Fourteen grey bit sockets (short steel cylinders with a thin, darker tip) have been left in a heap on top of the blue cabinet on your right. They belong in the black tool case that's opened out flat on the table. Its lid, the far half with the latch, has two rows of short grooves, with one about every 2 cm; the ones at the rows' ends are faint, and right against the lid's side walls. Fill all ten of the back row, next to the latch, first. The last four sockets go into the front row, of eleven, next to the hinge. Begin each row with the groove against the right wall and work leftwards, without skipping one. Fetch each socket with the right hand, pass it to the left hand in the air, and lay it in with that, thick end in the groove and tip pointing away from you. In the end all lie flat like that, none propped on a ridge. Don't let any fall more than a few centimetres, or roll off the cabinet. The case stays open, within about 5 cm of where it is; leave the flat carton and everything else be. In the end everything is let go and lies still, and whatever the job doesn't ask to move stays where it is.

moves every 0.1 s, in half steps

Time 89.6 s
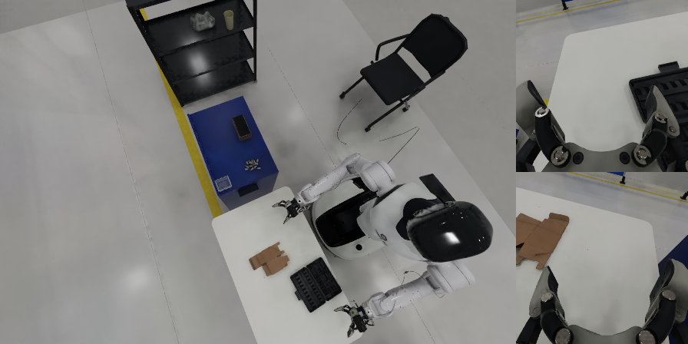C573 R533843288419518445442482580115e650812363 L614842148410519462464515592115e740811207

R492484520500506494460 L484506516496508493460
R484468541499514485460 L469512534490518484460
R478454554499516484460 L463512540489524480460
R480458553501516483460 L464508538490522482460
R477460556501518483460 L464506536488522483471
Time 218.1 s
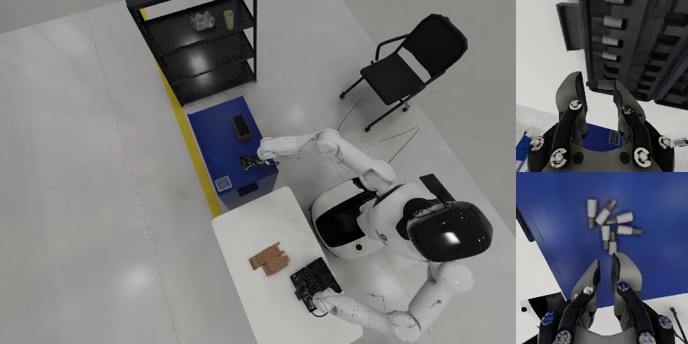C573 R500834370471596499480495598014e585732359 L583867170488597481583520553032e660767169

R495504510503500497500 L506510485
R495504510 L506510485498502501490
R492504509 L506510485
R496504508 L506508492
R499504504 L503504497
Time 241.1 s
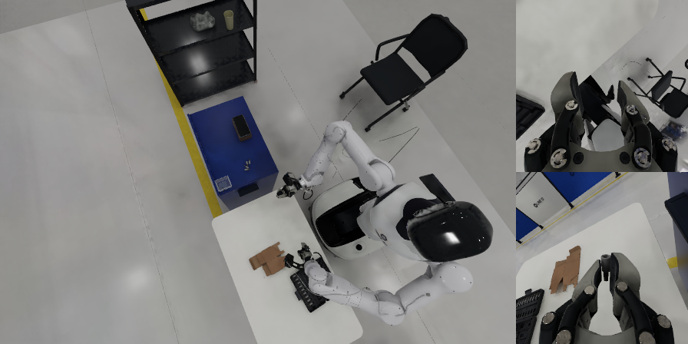C573 R535831314414515450463551578011e609758387 L570837248488577562498437578042e652779185

R540516461481498519490 L487478572523478494500
R540514461481498519490 L487478574521478495500
R538512462481498519490 L485482573522478497500
R538514462481498519490 L487482574522480497500
R540514461483498518490 L487486572521480495500
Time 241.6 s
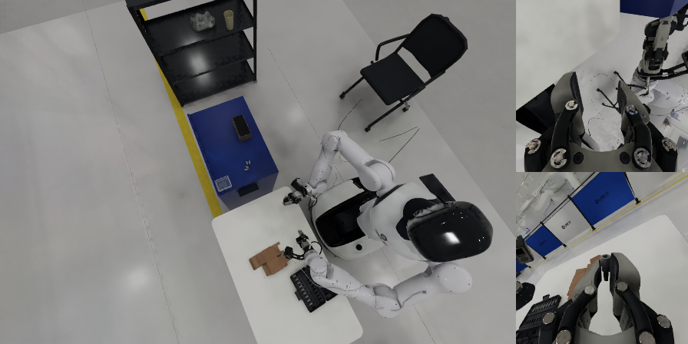C573 R545833303415490448451555568011e610775383 L566832266478565573481424562042e653786190

R540514461483498518490e528578478 L485486573520480495500
R524510477491500510490e526550489 L492492545512488498500
R518510485492502507490 L493496541510490499500e504526530
R521506482491500510490 L486500541511488496500
R524508477491500510490 L491500549511490496500
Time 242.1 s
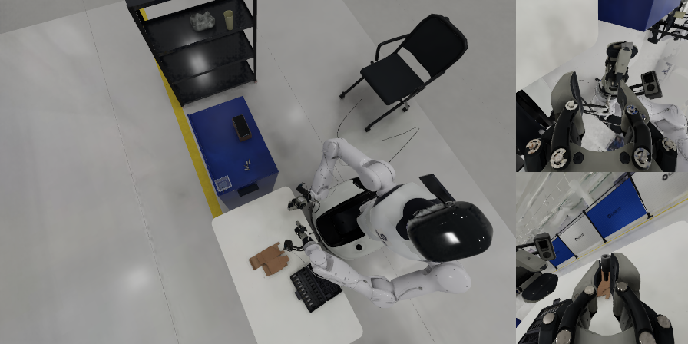C573 R551834296418475449445556562011e615788379 L564830279471557576472418551042e653792197

R514508487496500506490 L494502525506492498500
R511504488497500503490e523524494 L494506519
R509502490e527522497 L492508520504498499500
R512508492496500501490 L493508522
R511508494 L494510515
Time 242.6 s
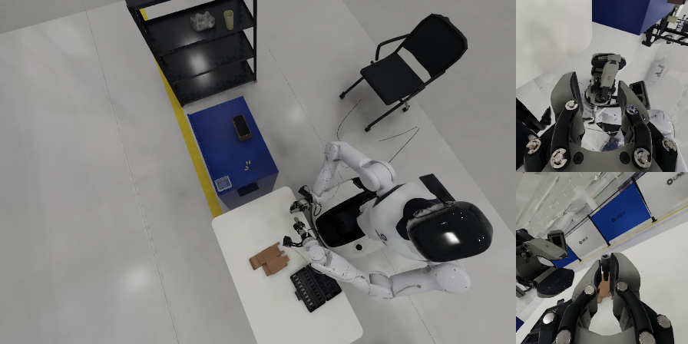C573 R554834293419471449442556560011e619793377 L562832284469555577470417547042e653794202

R508504493 L494508515500498500500
R508502493499500503490 L494508515
R510504492e523520494 L494510515502498499500
R508504493499500503490e528520495 L496510512
R506506500 L498506507
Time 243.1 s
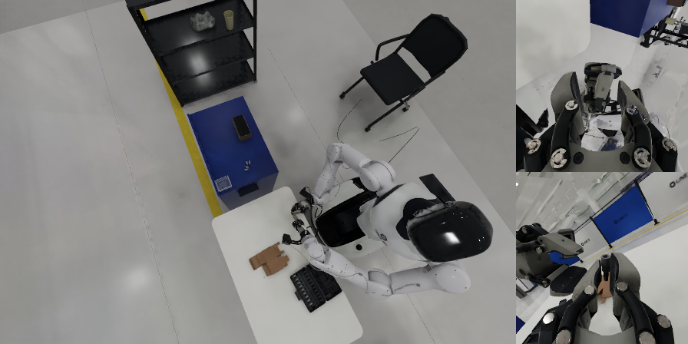C573 R556834291420469449441555559011e622796376 L561833287468555578470417546042e652794205

R503506501 L499502503
R501504502
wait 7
L495506510
L493512517
L494512521501502502500
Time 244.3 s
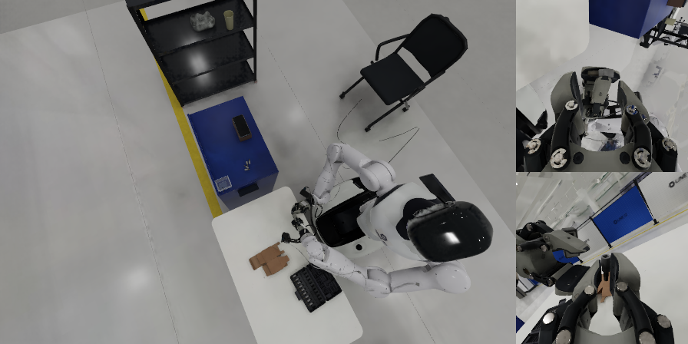C573 R556835291420469449441555559011e623797376 L560834289468554578470416546042e651794207

L494510515
L497508510
L496508508
L495508510
L495506510
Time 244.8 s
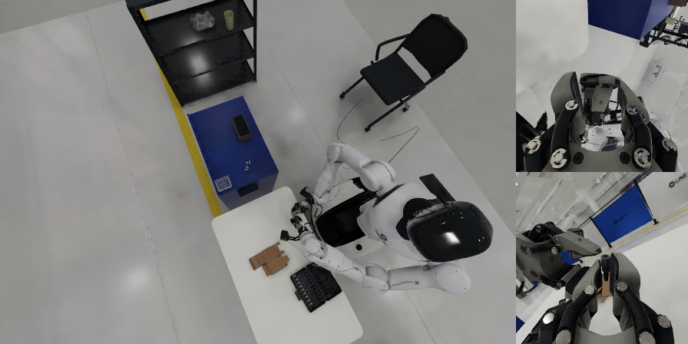C573 R556835291420469449441555559011e623797376 L559837292468554578470416546042e650793210

L496504508
L496504506
L496502501500500500478
L498500501500500500478
L499498498500500500485
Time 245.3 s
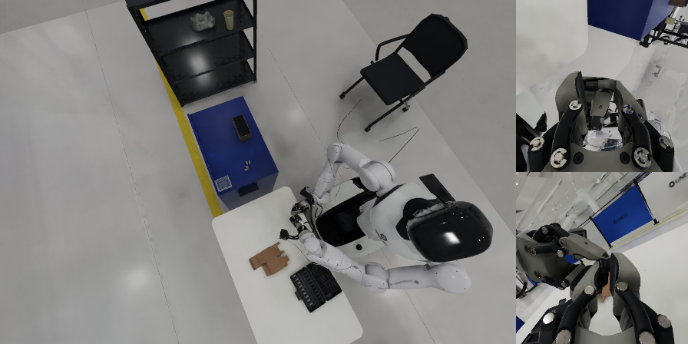C573 R556835291420469449441555559011e623797376 L558837293468554578470416546032e649793212

L499498498500500500490
L499500498500500500490
L499500498500500500490
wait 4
R500500500500500500514
R500500500500500500509
R500500500500500500507
hold
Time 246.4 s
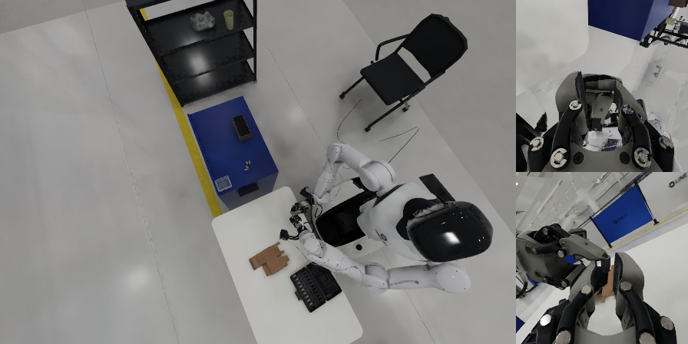C573 R556835291420469449441555559019e623797376 L558838293468554578470416546032e649793211

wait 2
R513504506
R524508515
R518512528499504492500 L508488480
R507510538501508485500e524480526 L517476458498502501490
R489500542501510478500e520470533 L519486439491508503490
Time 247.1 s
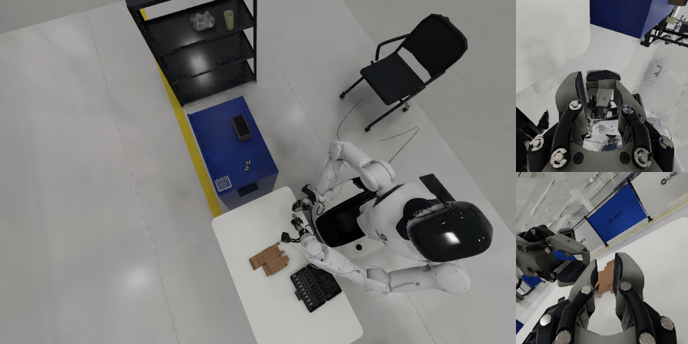C573 R558837298416475453448559561019e625794379 L560835287469555578471417547032e651793206

R477498544502514474500 L520498434486516503490
R469492540504514473494 L517508431482518504490
R470492536502514474494 L514514430482516504490
R469490534502514474500 L515516432480518505490
R470492531502514474500 L514516430480520505490
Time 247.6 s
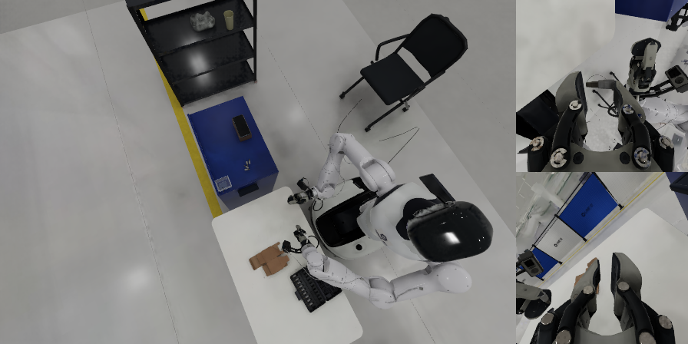C573 R550837309406498465473568568014e623783386 L565837271480565574483424562032e651788196

R470488529502514474500e489456518 L513518428480520503490
R470490531502514474500e489456517 L513520426480518503490
R470490531502516476500 L513520428479518505490
R470492531502516476500 L515520427478520503490
R470490529500516477500 L516518429478522503490
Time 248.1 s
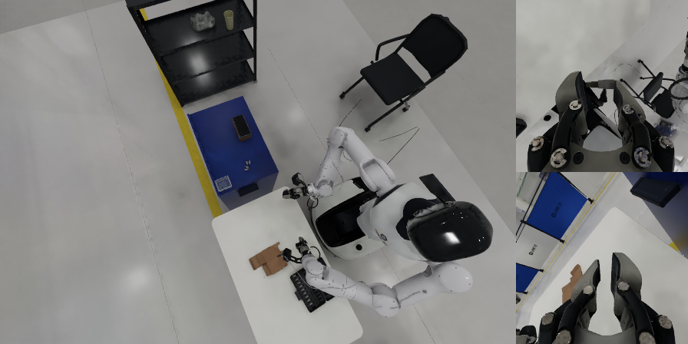C573 R542836318404521481501570572014e619772389 L569842254490576564498436577032e650782190

R470488529502516476500 L513516428478520503490
R469488527500516477500 L513518426478520503490
R467488528501516478500 L515518427478522503490
R467490528501518478500 L515518427476522504490
R467488528501518478500 L513518428476522504490
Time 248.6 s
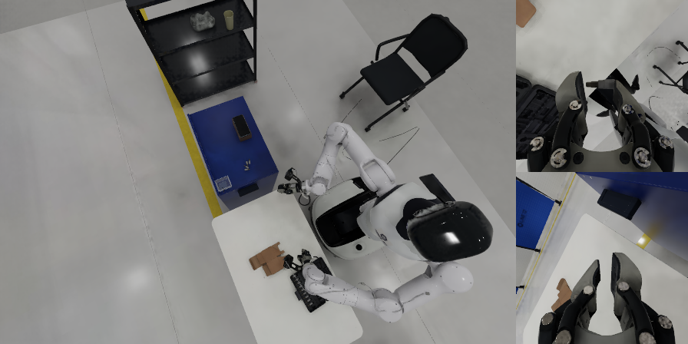C573 R534835328409542498529565570014e612761389 L573846236499587549517452586032e649776186

R465484527499518479500 L513518428478522503490
R464484529500518481500 L515518427478522503490
R460484533500520481500 L515518427476522504490
R459484535500520481500 L516516429476522504490
R457482534498522482500 L517516431478522503490
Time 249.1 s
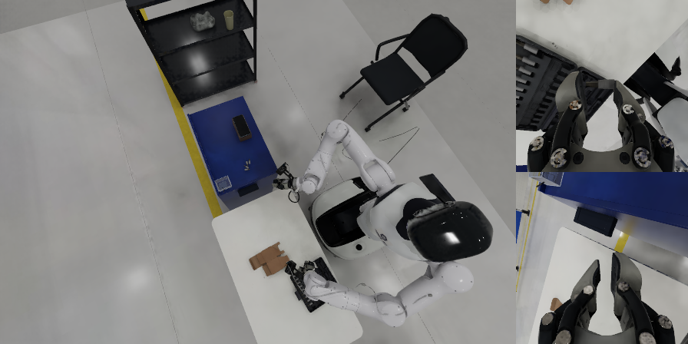C573 R527834337421559514553557563014e608755387 L577851219503595531536470588032e650772183

R457484536498522482500 L516516429478522503490
R457488536496524482500 L516516429478522503490e506472479
R455488536495524485500 L517516431479524505490e505470477
R455488534493524486500 L515516427476524504490
R456488538493524486500 L517516427478522503490
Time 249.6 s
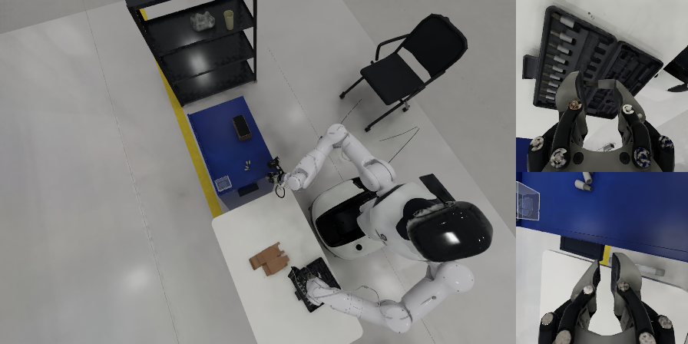C573 R518833347437572528574546549014e609768386 L580855201504599511555488583032e652768178

R456490538493524486500e477530476 L515516432480520505490
R456492538493524486500e469520472 L516518429479520505490
R454490539492522488500 L517518433480522503490
R455494536492522488500 L518518435480522503490
R456498538492522490500 L515518432480520505490
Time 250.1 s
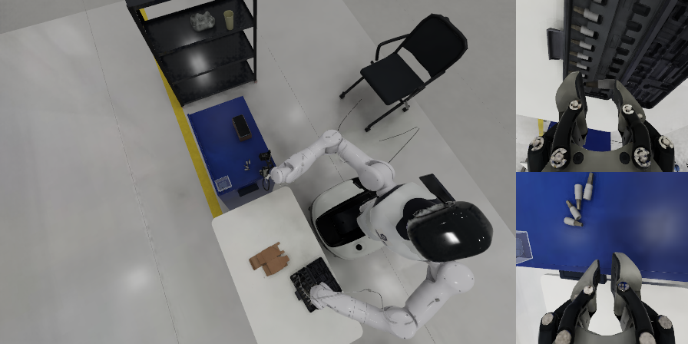C573 R509833357454582534588537530014e603772379 L584859184501600493570505572032e655766173

R455494541492520490500 L515520433482520504490
R455494541490520491500 L517520433482518502490
R454490545493520492500 L518522435482518502490
R458492538494516494500 L515522440484516503490
R462492530494512496500 L514520449488514502490
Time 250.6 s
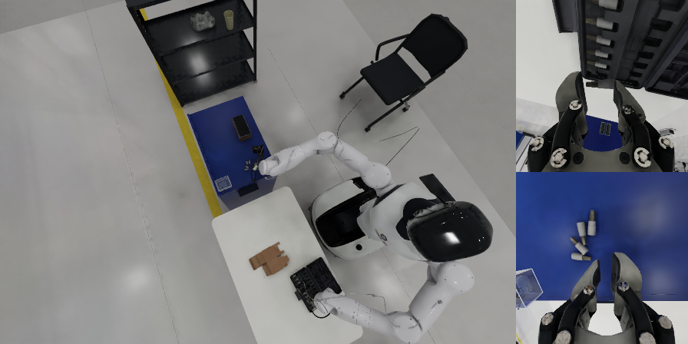C573 R500835367467588534594530514014e593763373 L587864168496597478580517558032e660766169

R470494525495510498500 L512516460490512501490
R482492515497506499500 L507510478494506500490
R485496511497504499500 L507512485
R484500510 L507512483498504501490
R485498511498502501500 L507512478
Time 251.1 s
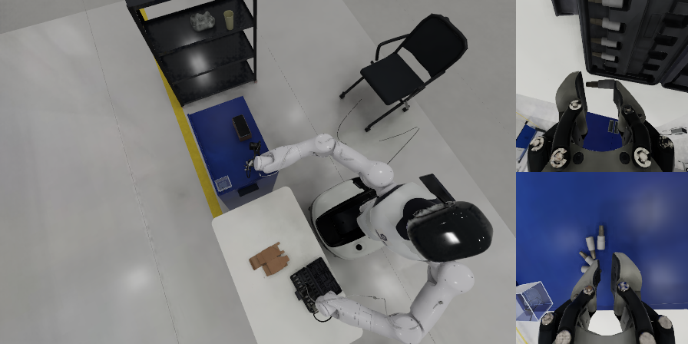C573 R496835371470589534595529509014e588759368 L588866162493596474582520553032e661766168

R488498508 L509510482497502499490
R490500508497502499500 L506510485497502499490
R492500507 L506510485497502499490
R490498508 L506510485496502501490
R490500508500502500500 L506510487
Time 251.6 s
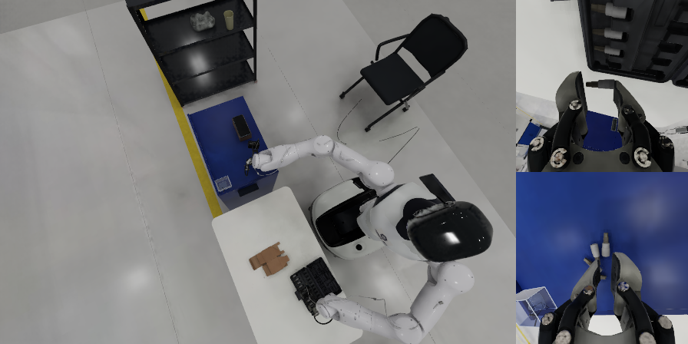C573 R493835373471590533596528507014e587758366 L589868158493596472583521551032e662766167

R495500504 L506506494
L504504499
hold
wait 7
R496522508489496499500 L498514501
R493544517480492498500 L497528499500502500490
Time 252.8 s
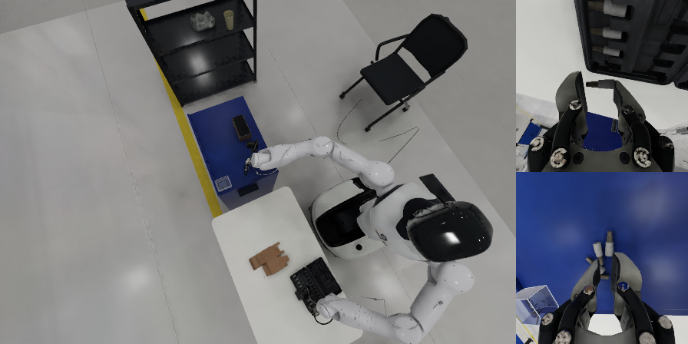C573 R492838373470592527595529507014e586758364 L589870158492596472583522551032e662767167

R496544527490498497500 L500530500
R496534518 L502524499
R495524504 L500516500
R498518507 L498512501
R500510506e496494493 L497506499
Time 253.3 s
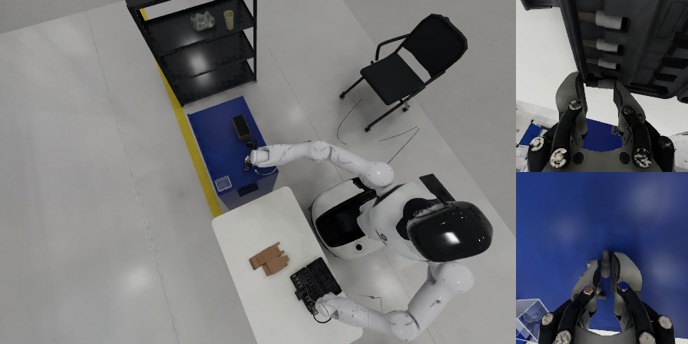C573 R491844376471592525596528507014e584761361 L590875158493596472584521550032e661770169

R501506502e497492497
R503502501500498500493 L500498500500500500514
R502502499500498500493 L500498500500500500505
R500502500
hold
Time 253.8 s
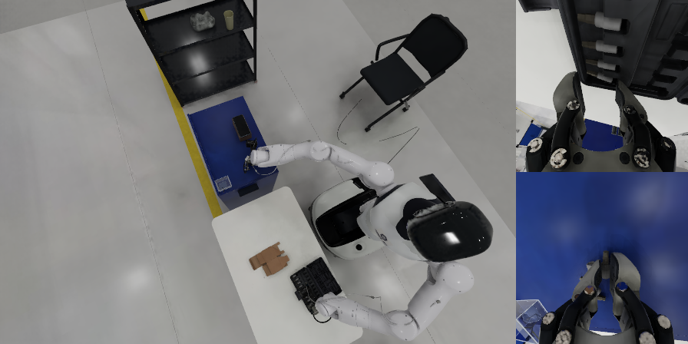C573 R491844377471592525596528507010e584760361 L590875158493596472584521550037e661770169

hold
hold
hold
R502490499 L500488500
R502478499 L500476500
R498454501 L496456501
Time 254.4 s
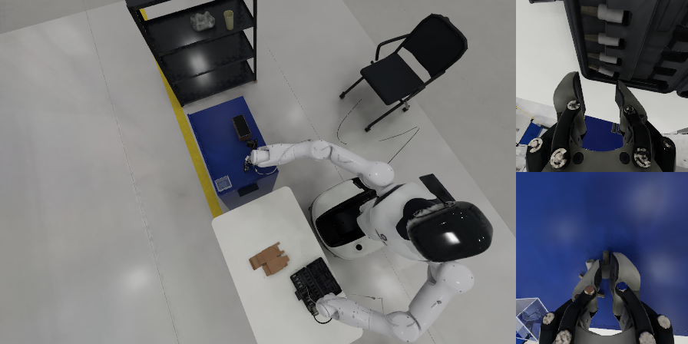C573 R492843376472593525596527508010e584759361 L590873157493596471584521551037e661769169

R496440499 L497444503
R494458500 L497462503
R494480502 L497486503
R498494501
R497496499
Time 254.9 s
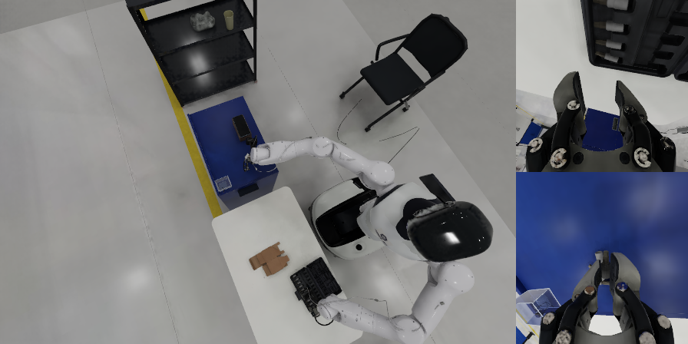C573 R491836376471593524596528508010e585755364 L589866157492596472584522551037e663765166

R498496501
R499496503
R499498503
hold
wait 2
R513494481496496506490 L494492527504502501506
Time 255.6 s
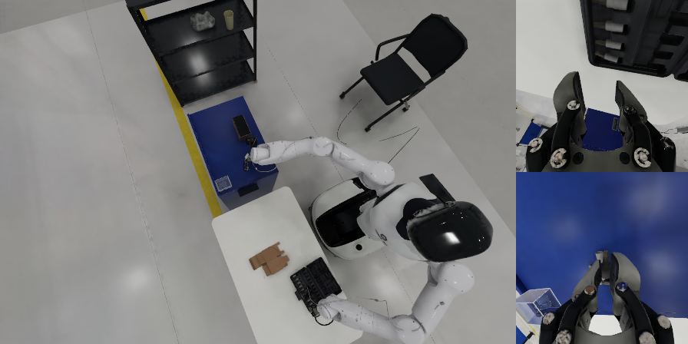C573 R491835376470592524595529508010e586755365 L590866158493596472584521550037e663765166

R528490463493490511490 L489484554508504504506
R536490452489482517490 L483478569511508509505
R536490450486476522490 L485478568514510510500
R537492454487476523490 L486478564516510509500
R537494454488476521490 L485478567516510509500
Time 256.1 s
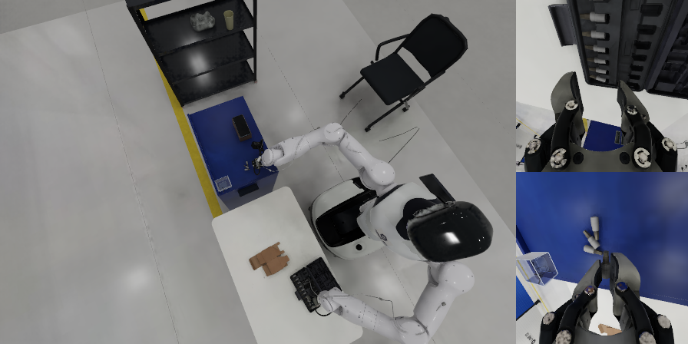C573 R499833365451587510586546520010e600753382 L586861175485597484586521546042e664763165

R537496454488476521490 L485478567517508511500
R536500458488476521490 L485478567517510511500e514508491
R540502461490476520490 L485476567518510511500e514510493
R539502459492476520490 L487480568520510510500
R539504459492474520490 L487482568519510513500
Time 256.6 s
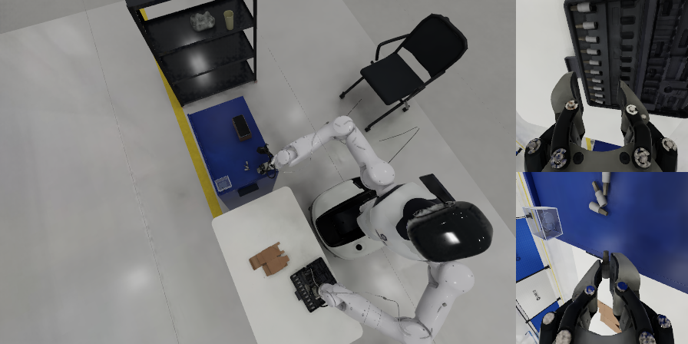C573 R506831354434574490569565532010e613752390 L582855192475597500588523542042e666764163

R538506462492474520490 L489482567519512513500
R538506464494476519490 L489480567518512511500
R540506461494474519490 L488480565518512511500
R539508459494474519490 L487480568521512512500
R538510464496474518490 L489482567521512512500
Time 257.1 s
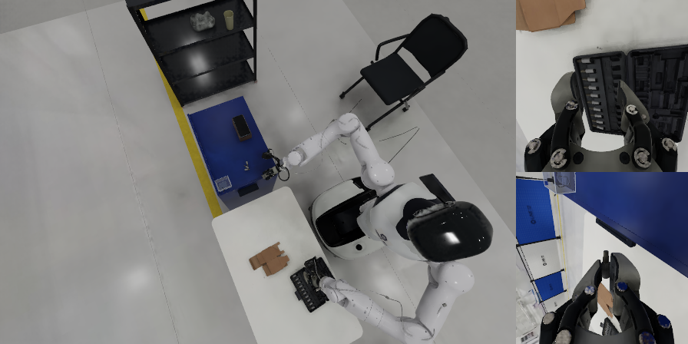C573 R513830344425559469545579541010e621751394 L579850209466592520590525537042e668765163

R540508461496474518490 L488480565519512513500
R540508463496474518490 L488480565519512513500e506524504
R540510463498472518490 L487480566521510512500e504526505
R538510462497472516490 L490482569522510509500
R538510462497472516490 L488480570520512510500
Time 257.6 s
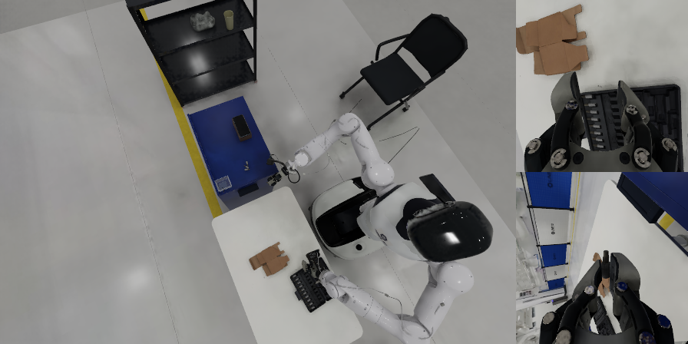C573 R522830333426543448519587545010e622751394 L576844226460583540590528532042e668769164

R538512462498472518490 L487480568519512513500
R538514462499472517490 L487480566519512513500
R537514460501472515490 L488482565519512513500
R537510460499472515490 L487480566521512512500
R539510459499472515490 L486482564520510510500e492530520
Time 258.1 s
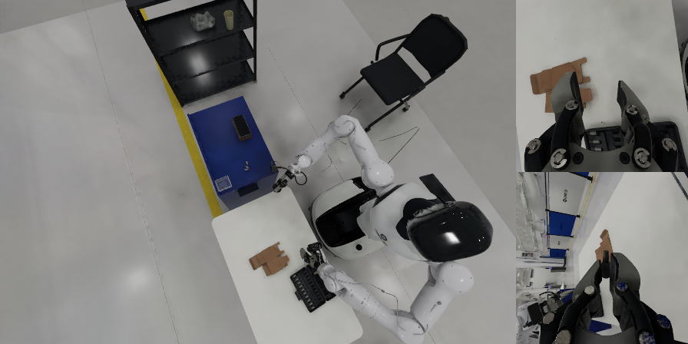C573 R531831322436530429492589545010e618752392 L572839244457570558590533527042e665773167

R539512459500470513490 L486482564518510511500e491532522
R538512457500470513490 L487482568518510511500
R540512455502470512490 L487484566518510511500
R541512454501468510490 L484484565518510511500
R541508454499470511490 L484486565518510509500
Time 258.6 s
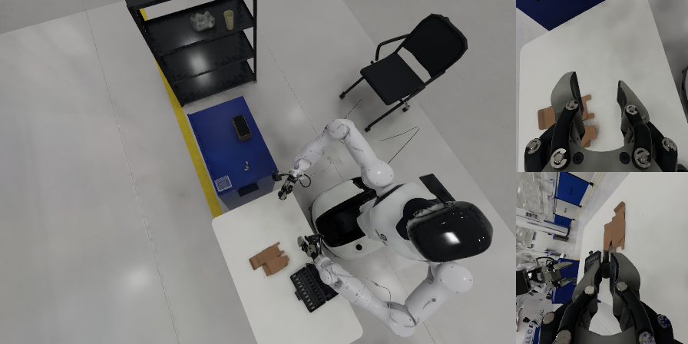C573 R542832310455523414469587539010e611754389 L569834261458555572590537524042e661779173

R541512454501470508490 L484486565516508509500
R541512452500470506490 L482488565516508509500
R541510452500472506490 L483490567516510509500
R524508473501484504490 L488496538510504505500e489522529
R522506478501486502490 L489500531508502504500e493522528
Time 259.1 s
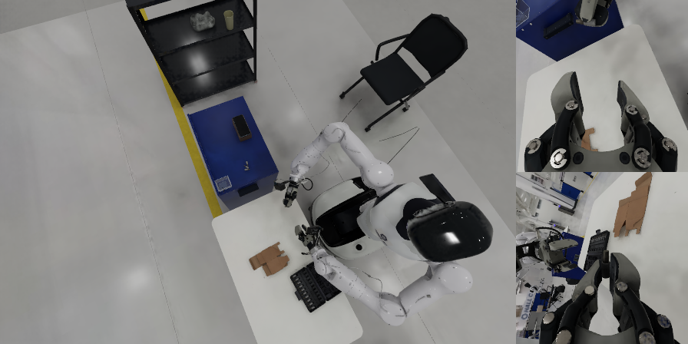C573 R550833300473520406457585531010e606756386 L566830275460543581589541523042e656783182

R525506475501484502490 L487502536508504506500
R528506469501484502490 L488500544510506505500
R516504484500492500490 L493502522505502502500
R512502485500494500490 L493508515
R514504485 L491508518
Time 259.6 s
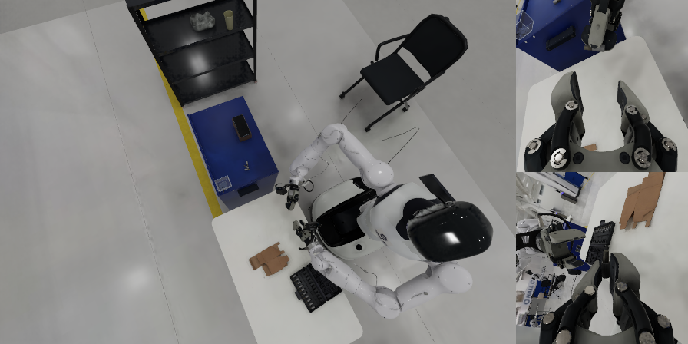C573 R555834295481520404453584527010e604756384 L563830283461538584588542522042e654785187

R515504482500494500490 L492508520503502501500
R513502487 L494510513
R511502488500496500490e503508501 L495510510
R511502488 L496508514
R514504491499496498490 L494506515
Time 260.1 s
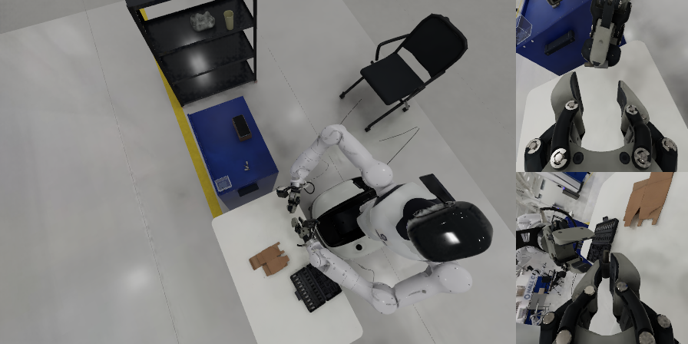C573 R557834291484520403452584525010e603757384 L562831286461537584588542522042e652786191

R513504494 L496508512
R504502494 L498506505
L498504501
hold
hold
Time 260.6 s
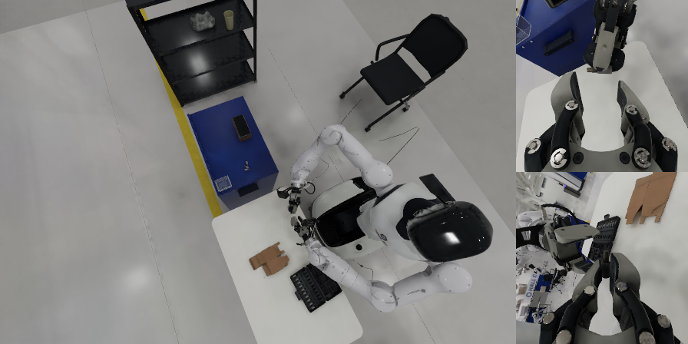C573 R558834290485520403452584524010e603758383 L561832288461537584588542522042e651786193

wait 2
L495506510
L491508518
L493506522502498499500
L493506515
L494506508
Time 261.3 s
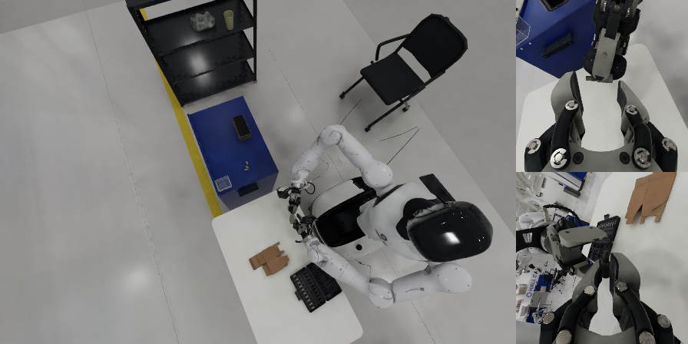C573 R558835290485520403452584524010e603758383 L559833291461536584588542523042e650787197

L494504508
L495504510
L496504512
L496504508
L496506506
